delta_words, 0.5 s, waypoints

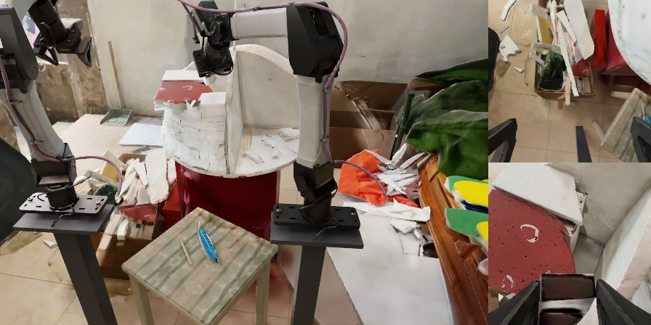R -104 303 1022, -22 64 74, 93 -10 35, 42. L -481 258 966, 1 87 48, 100 2 -5, 90. Camera 1158, 0 52 85, 100 0 0

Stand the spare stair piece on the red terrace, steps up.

R left 74 up 3 away 37 tipaway 1 ccw 2 close 42 L right 0
